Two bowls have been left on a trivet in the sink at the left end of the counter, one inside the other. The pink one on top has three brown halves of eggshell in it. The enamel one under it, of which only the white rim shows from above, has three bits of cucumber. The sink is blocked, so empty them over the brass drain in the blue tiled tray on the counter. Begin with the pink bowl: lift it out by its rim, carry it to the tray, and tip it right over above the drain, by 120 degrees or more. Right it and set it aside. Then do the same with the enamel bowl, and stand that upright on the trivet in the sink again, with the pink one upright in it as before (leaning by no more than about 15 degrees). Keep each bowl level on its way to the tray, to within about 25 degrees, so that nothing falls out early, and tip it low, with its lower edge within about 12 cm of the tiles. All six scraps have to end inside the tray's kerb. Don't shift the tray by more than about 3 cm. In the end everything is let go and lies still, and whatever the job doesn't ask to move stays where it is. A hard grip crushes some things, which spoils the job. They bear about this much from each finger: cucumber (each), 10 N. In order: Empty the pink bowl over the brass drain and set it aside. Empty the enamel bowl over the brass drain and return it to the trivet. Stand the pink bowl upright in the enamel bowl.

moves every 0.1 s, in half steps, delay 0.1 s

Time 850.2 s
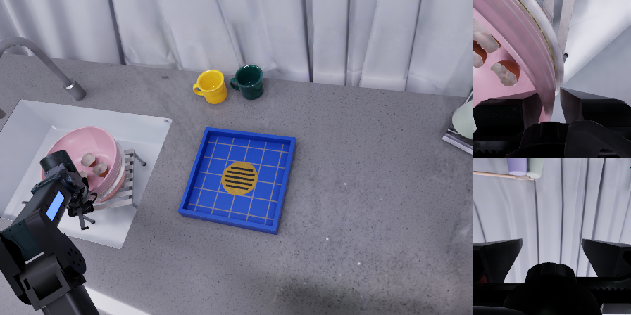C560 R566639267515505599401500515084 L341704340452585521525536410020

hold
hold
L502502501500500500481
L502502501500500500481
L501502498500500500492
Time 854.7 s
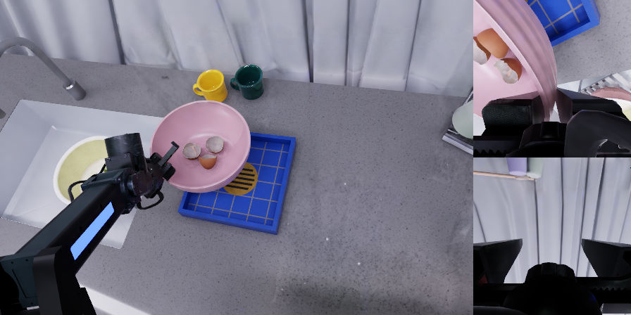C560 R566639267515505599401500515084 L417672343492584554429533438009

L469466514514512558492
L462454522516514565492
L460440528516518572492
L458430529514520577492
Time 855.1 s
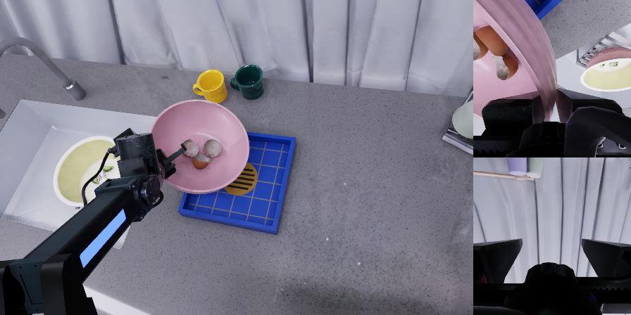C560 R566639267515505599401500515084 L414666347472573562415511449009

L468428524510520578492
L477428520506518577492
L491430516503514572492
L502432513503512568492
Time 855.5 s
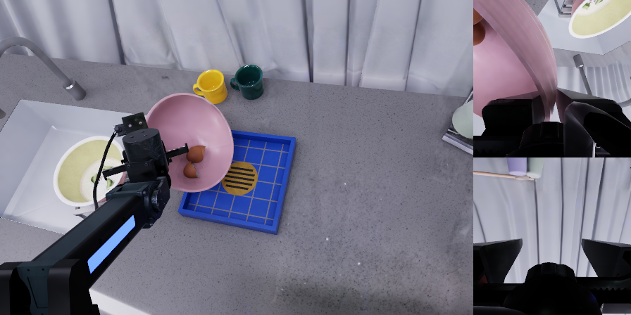C560 R566639267515505599401500515084 L412655351454552572411474463009

L520438508501512561492
L534446506498512556492
L541452504497512553492
L543456502497510551492
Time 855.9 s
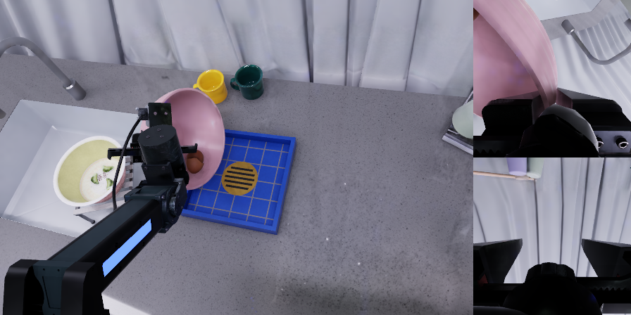C560 R566639267515505599401500515084 L420646354449535579421444474009

L544460501497508551492
L544464499497506551492
L549470496495506551492
L554474495493506552492
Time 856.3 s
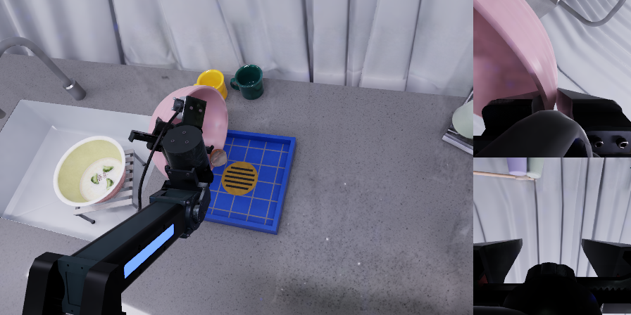C560 R566639267515505599401500515084 L432640356450521584439422483009

L556476494493506552492
L557482492492506554492
L557486490492504554492
L560488489492504556492
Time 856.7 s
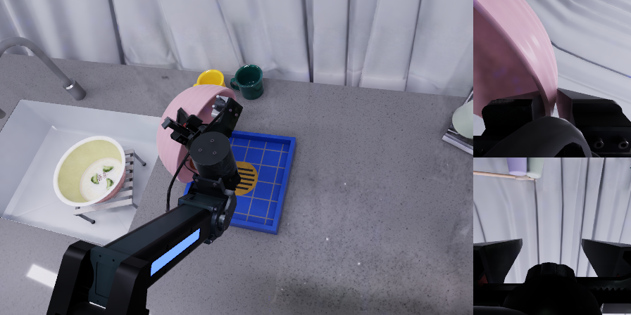C560 R566639267515505599401500515084 L445637356454509588464407491009

L564494488491504558492
L566498489490506560492
L569508487489504564492
L567514485488504567492
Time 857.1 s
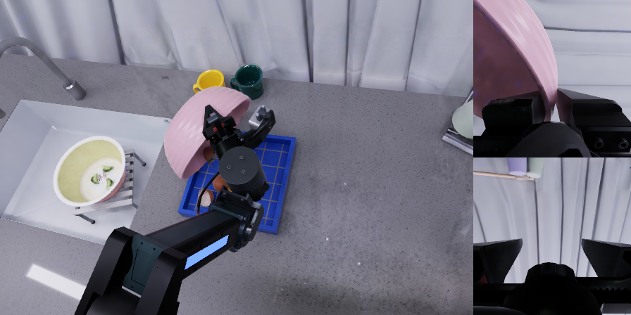C560 R566639267515505599401500515084 L459638354460498592498400496009

L561522483488502567492
L555526485490502568492
L546530485491500566492
L544534484491502564492
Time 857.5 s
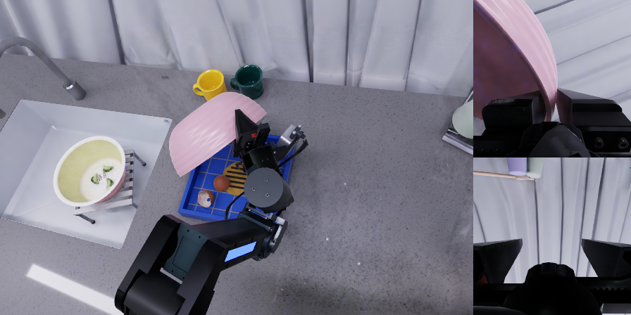C560 R566639267515505599401500515084 L471643352467488594536407500009

L535528488493500550492
L526522491494500540492
L510514495497498524492
L501512496496498513492
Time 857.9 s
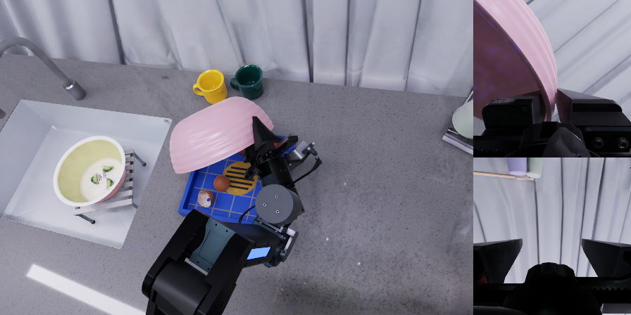C560 R566639267515505599401500515084 L476647350473482595559419501009

L501510498495498509492
L500512500496498507492
L501512498496498507492
L499512498496500507492
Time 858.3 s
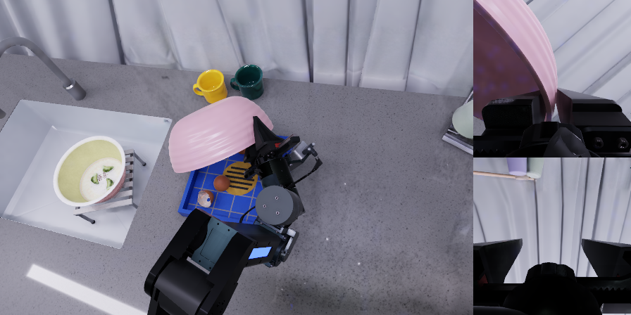C560 R566639267515505599401500515084 L476647350473481594561421501009

L499510498496500505492
L500506500
hold
hold
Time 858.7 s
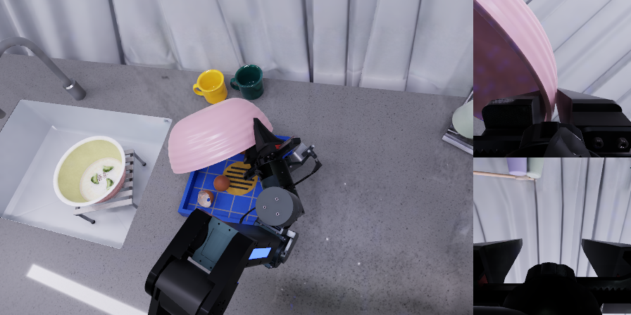C560 R566639267515505599401500515084 L476648350473481595562422502009

hold
L492496500499498489492
L485488500501498477492
L461470499503494447492
L440456499509490421492
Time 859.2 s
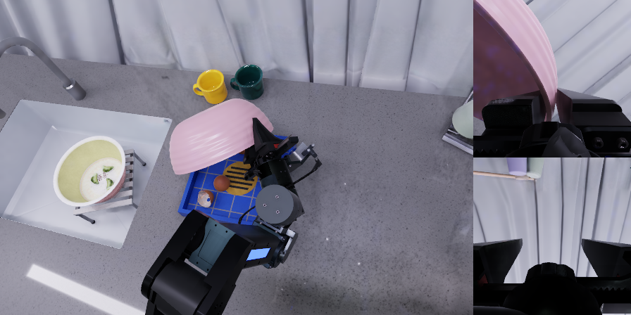C560 R566639267515505599401500515084 L475647350472484595556417503009

L414458493515482396492
L401472489519476382492
L394496483521470375492
L392512478523466373492
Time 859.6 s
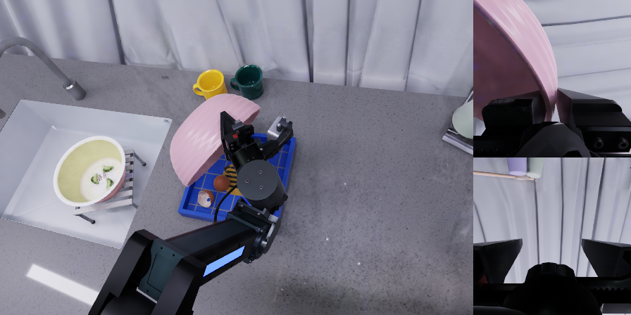C560 R566639267515505599401500515084 L462637349457499590497400497009

L407534470523462375492
L419548463523458375492
L451564460516458375492
L475568459515456375492
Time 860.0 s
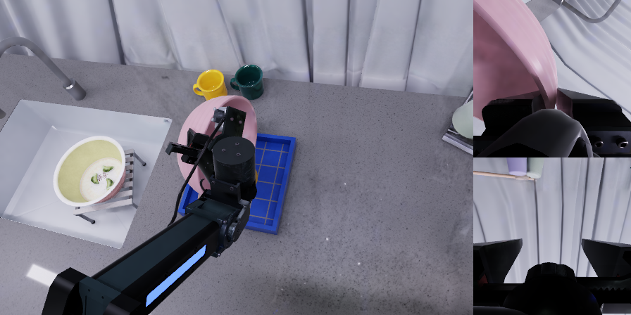C560 R566639267515505599401500515084 L447641345448528581432429481009

L514576460504458374492
L539582462496460375492
L579576461484466387492
L605566463477470397492
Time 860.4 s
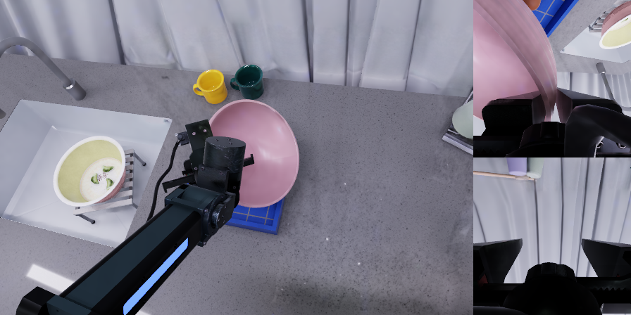C560 R566639267515505599401500515084 L449656338468566568407491465009

L629550468477480416492
L641542469476490432492
L641530476484500456492
L637520483490506470492
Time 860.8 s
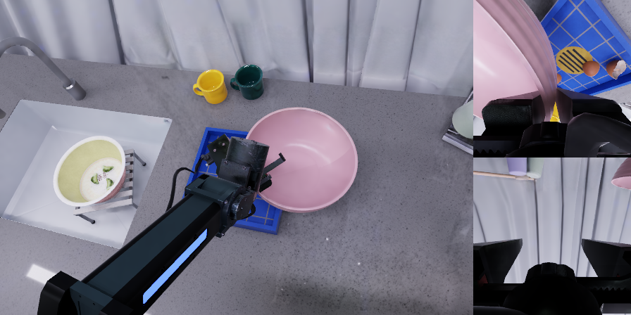C560 R566639267515505599401500515084 L473667332502585553415529457009

L624524489496508484492
L615530493500508494492
L584550498502504499492
L558562503506500500492
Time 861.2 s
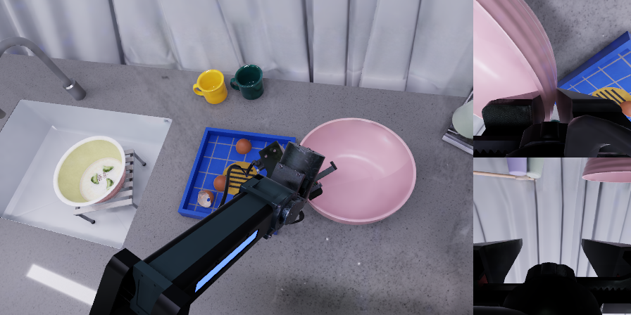C560 R566639267515505599401500515084 L497675328516587547414535464009

L524566511506496500492
L506560514506494500492
L498548514506492500492
L496538513506492500492
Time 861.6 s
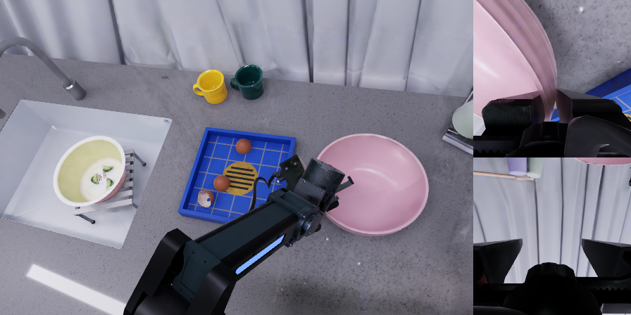C560 R566639267515505599401500515084 L503689327517587547412535466009

L496522513507492498492
L496512513507492498492
L495502511504494499536
L493500508504494501536
